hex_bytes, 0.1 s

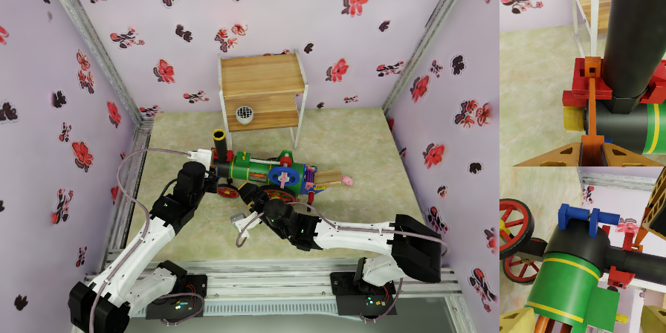R -31 757 368, -63 28 72, -27 -95 13, 60. L -147 721 442, 14 49 86, 98 1 -17, 11. Camera 961, -2 85 53, 100 2 0

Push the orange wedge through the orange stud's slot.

80080080080080080059480880C7FE800800800FFF
